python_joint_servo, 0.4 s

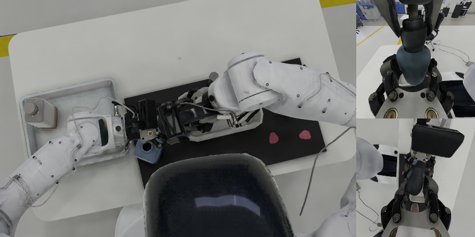R joints -12 -45 19 -117 -6 -29 71, 311 -18 332, -8 55 -83, 99 17 1, 38. L joints 46 -45 -15 -95 57 -36 22, 313 -19 256, -2 -100 -9, -100 2 -1, 73. Camera 160 20 1348, 15 -2 -99, -16 -99 0
right.servo_j([-0.217, -0.790, 0.331, -2.048, -0.096, -0.505, 1.232])
right.gripper.move(0.038)
left.servo_j([0.797, -0.781, -0.266, -1.666, 1.000, -0.622, 0.391])
left.gripper.move(0.073)

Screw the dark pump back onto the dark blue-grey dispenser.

right.servo_j([-0.201, -0.778, 0.276, -2.046, -0.130, -0.510, 1.177])
right.gripper.move(0.000)
left.servo_j([0.798, -0.781, -0.266, -1.665, 1.000, -0.622, 0.390])
left.gripper.move(0.033)
